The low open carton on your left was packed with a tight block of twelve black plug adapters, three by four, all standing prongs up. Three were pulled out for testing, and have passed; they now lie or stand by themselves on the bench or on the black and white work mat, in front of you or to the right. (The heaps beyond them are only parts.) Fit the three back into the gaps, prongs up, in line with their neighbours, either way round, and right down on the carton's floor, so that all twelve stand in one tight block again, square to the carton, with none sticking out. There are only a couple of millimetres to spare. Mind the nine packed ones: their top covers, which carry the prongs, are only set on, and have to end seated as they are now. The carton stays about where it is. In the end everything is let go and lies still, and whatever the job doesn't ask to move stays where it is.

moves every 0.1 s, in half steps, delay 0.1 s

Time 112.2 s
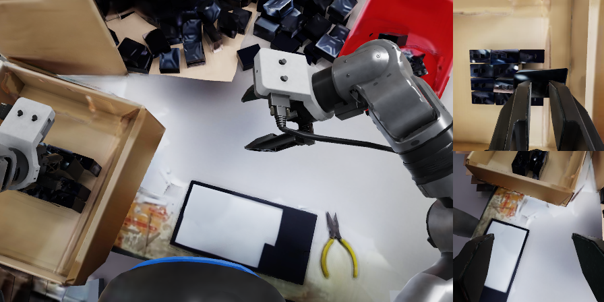C570 R508614303424565494495503600066e564591265 L435643295507591541596505471014e421597242

L492514503e500494494
L490514501
L488508503502498500490
L486508501
L486508501
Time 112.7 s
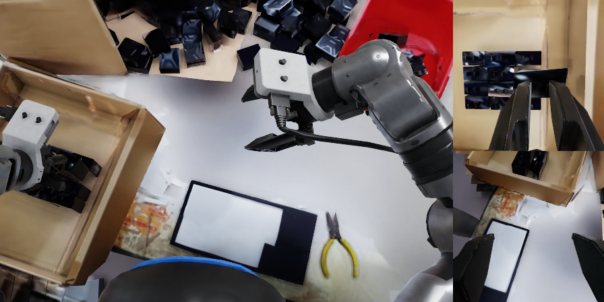C570 R508614303424565494495503600066e564591265 L436646296510591541595503470014e421597242

L486506501
L486508501
L486510501
L486510501
L488512501500498500490
